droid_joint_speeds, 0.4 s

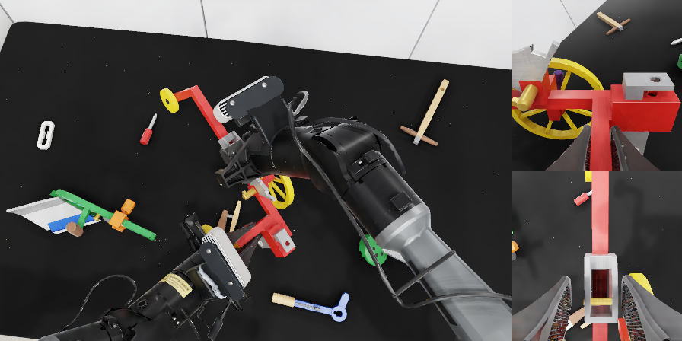R joints 38 107 -98 14 50 -9, 369 40 195, 33 54 -77, 69 -70 -19, 34. L joints -60 81 -34 -50 -27 65, 263 15 136, 71 -56 -42, -70 -60 -38, 12. Camera 103 -8 800, 36 3 -93, 9 -100 0

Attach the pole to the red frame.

[-0.02, -0.10, 0.01, 0.00, 0.10, 0.00, 0.65, 0.00, 0.00, 0.00, 0.01, -0.01, -0.01, 1.00]
